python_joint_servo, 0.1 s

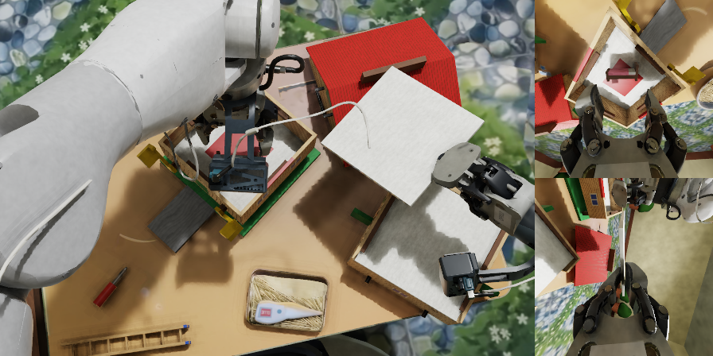R joints -54 11 5 -130 -120 21 3, 345 -229 196, 73 61 -30, 23 20 95, 5. L joints -4 -101 49 -47 116 -25 65, 437 11 104, -22 4 -98, 17 98 0, 73. Camera 164 8 949, 25 -4 -97, -14 -99 0
right.servo_j([-0.949, 0.199, 0.087, -2.274, -2.093, 0.373, 0.056])
right.gripper.move(0.005)
left.servo_j([-0.068, -1.770, 0.863, -0.825, 2.031, -0.430, 1.126])
left.gripper.move(0.073)

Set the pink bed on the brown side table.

right.gripper.move(0.000)
left.servo_j([-0.041, -1.777, 0.866, -0.809, 2.034, -0.427, 1.117])
left.gripper.move(0.074)
